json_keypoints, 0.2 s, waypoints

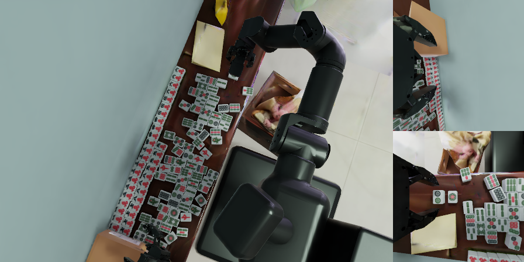R 245 -592 52, 0 0 -100, 100 0 0, 45. L 375 224 268, 81 -12 -57, -14 -99 1, 82. Camera 231 -30 1489, 5 -14 -99, -93 -36 0
{"right": {"points": [244.9, -592.2, 172.3, 212.6, -592.4, 52.2, 277.7, -592.2, 52.4]}, "left": {"points": [277.4, 238.5, 336.2, 367.6, 173.3, 268.1, 382.3, 274.7, 267.5]}}

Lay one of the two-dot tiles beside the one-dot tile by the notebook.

{"right": {"points": [244.2, -592.8, 159.1, 216.9, -592.3, 39.2, 271.0, -592.2, 39.1]}}
